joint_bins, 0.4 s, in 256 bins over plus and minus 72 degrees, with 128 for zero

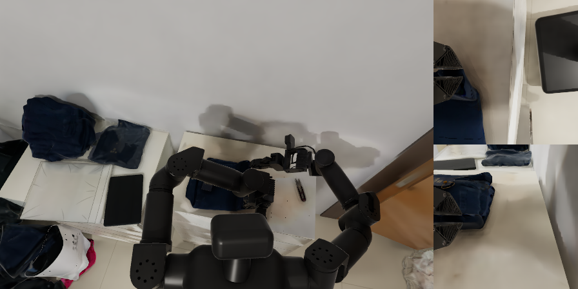R joints -57 -49 60 -73 -138 58 -18, 501 -109 75, 17 76 -63, -8 -62 -78, 9. L joints -98 2 -111 -102 -3 4 -80, 302 -83 65, 8 17 -98, 12 98 18, 10. Camera -47 45 1243, 49 2 -87, 3 -100 0

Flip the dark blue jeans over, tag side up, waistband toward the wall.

128 128 128 129 129 129 130 0 129 128 129 128 127 128 127 0
